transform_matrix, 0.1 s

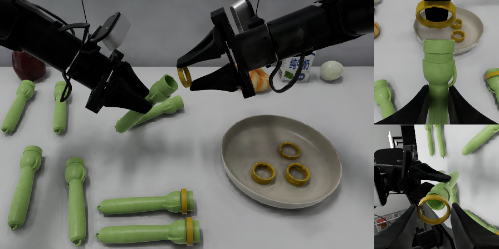R 401 -21 173, 2 90 -44, -5 -43 -90, 38. L 400 57 117, -5 -79 -61, -100 5 2, 19. Camera 10 -10 429, 73 -1 -68, 0 -100 1
right matrix: 0.999 -0.051 0.019 0.401 -0.039 -0.435 0.900 -0.021 -0.038 -0.899 -0.436 0.173; gripper: 0.038
left matrix: -0.015 -0.999 -0.050 0.400 -0.608 0.049 -0.792 0.057 0.793 0.018 -0.608 0.117; gripper: 0.019

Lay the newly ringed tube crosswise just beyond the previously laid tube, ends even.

right matrix: 0.999 -0.041 0.016 0.400 -0.031 -0.429 0.903 -0.020 -0.030 -0.903 -0.430 0.177; gripper: 0.024
left gripper: 0.006
